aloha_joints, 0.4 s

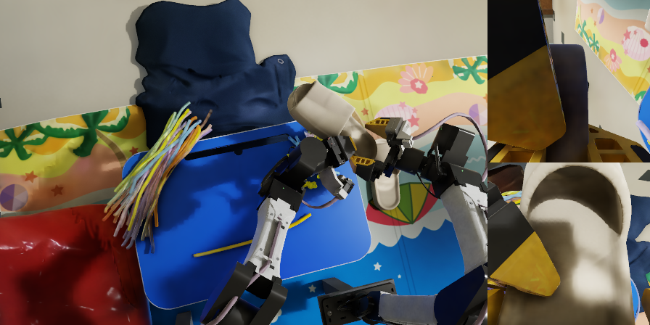R joints -27 104 67 -31 -61 -51, 400 -265 144, 56 71 -44, 70 -68 -22, 94. L joints -40 129 86 21 37 99, 396 -233 137, 19 -94 -30, -12 28 -95, 16. Camera 331 137 952, 9 -15 -99, -19 -97 13
[-0.700, 2.245, 1.510, 0.362, 0.644, 1.732, 0.17, -0.464, 1.807, 1.169, -0.545, -1.065, -0.889, 1.00]

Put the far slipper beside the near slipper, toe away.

[-0.700, 2.245, 1.510, 0.362, 0.644, 1.732, 0.00, -0.464, 1.795, 1.134, -0.538, -1.040, -0.867, 1.00]
